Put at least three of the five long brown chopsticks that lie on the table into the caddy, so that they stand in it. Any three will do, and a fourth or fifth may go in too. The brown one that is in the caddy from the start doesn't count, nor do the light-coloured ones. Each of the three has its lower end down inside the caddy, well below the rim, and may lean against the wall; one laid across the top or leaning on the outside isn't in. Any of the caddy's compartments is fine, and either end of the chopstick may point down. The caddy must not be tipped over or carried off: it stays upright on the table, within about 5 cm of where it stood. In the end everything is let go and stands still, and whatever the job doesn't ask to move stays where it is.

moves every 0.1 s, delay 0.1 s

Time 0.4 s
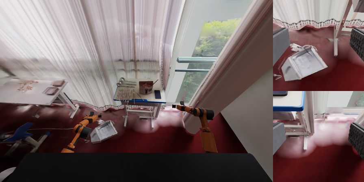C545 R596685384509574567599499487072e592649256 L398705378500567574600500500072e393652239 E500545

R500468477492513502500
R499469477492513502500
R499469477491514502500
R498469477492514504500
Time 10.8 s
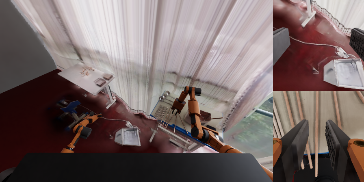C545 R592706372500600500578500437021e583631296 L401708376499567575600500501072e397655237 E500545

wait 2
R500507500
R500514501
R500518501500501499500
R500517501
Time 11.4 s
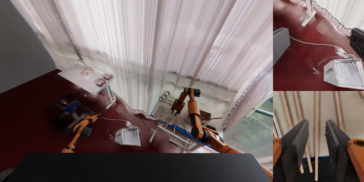C545 R591710372500600500577500436021e584631296 L401708376499567575600500501072e397655237 E500545

R500514500
R501510500
R500508500
R500507501
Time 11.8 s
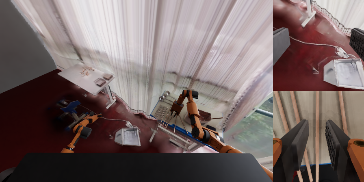C545 R591716372500600500577500436021e584631295 L401708376499567575600500501072e397655237 E500545

R500507500
R501506500
R500505500
R500505500
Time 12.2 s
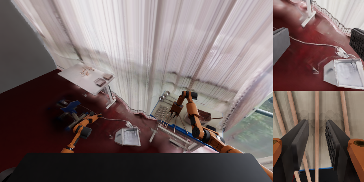C545 R591719372501600500577500436021e585631295 L401708376499567575600500501072e397655237 E500545

R501505500
R501505500
R500502501
hold
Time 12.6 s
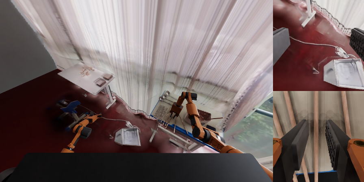C545 R592721372501600500577499436021e585631295 L401708376499567575600500501072e397655237 E500545

hold
hold
R500502500
R500504500
R500505500
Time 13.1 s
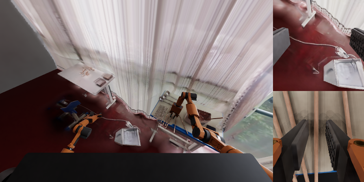C545 R591722372501600500577499436021e585631295 L401708376499567575600500501072e397655237 E500545

R500505500
R500502500501500500478
R500500500501500500478
R500500501500500500489
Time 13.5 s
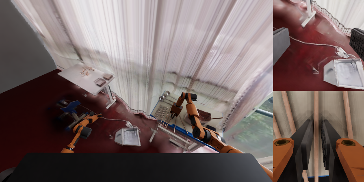C545 R592723373501600501577500436007e586631295 L401708376499567575600500501072e397655237 E500545

hold
hold
hold
R500488500501500499497
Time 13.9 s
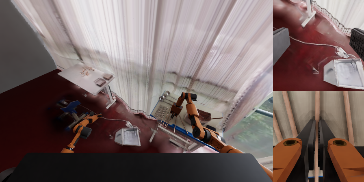C545 R592723373501600501577500436003e585632295 L401708376499567575600500501072e397655237 E500545

R500476500503500498497
R502464500507499494497
R505456500510498491497
R507457500512497491497
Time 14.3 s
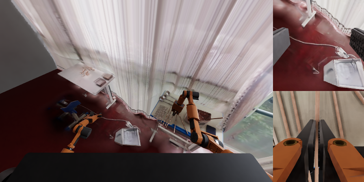C545 R593710373507599509577500436003e581635289 L401708376499567575600500501072e397655237 E500545

R509459500513497490497
R509459500513497489497
R509459500513497490497
R510458500514497490497
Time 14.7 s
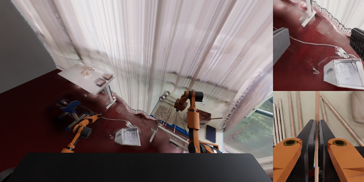C545 R597691374521593529580501440003e577642278 L401708376499567575600500501072e397655237 E500545

R510458500514497490497
R510459500514497490497
R511459501514497490497
R514459502514497490497
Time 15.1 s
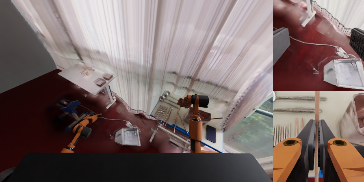C545 R601672374532581549583501444003e578647268 L401708376499567575600500501072e397655237 E500545

R517462501514497491497
R522466501515496491497
R525470501514496491497
R530474501514495491497
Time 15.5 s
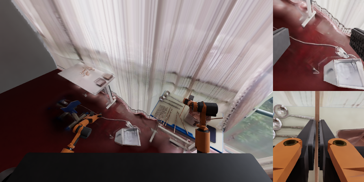C545 R609656374540563567585501448003e584651258 L401708376499567575600500501072e397655237 E500545

R534477502515495492497
R536485501513495493497
R535490501510496494497
R530493500509497495497
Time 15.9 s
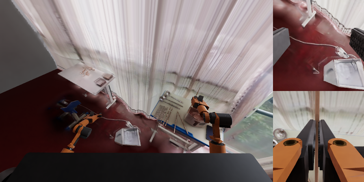C545 R623647375540543581589501455003e599654245 L401708376499567575600500501072e397655237 E500545

R516497500505498498497
R514499501503498499497
R517498502504498498497
R517497501505498498497
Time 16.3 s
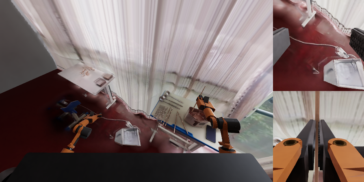C545 R631645376538534586591502459003e609654237 L401708376499567575600500501072e397655237 E500545

R514500500504498498497
R511500500
R508500500502499499497
R507500501
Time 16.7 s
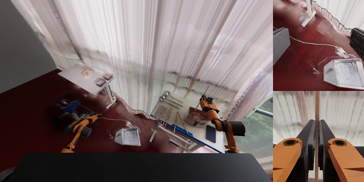C545 R636644376537529588592502461003e615652232 L401708376499567575600500501072e397655237 E500545

R506500501501500500497
R505499501502500500497
R505500500
R506500500501499499497
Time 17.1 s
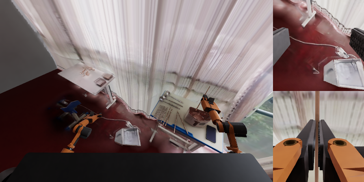C545 R638644376537526589592502462003e617652230 L401708376499567575600500501072e397655237 E500545

R505500500
R503500500
hold
hold
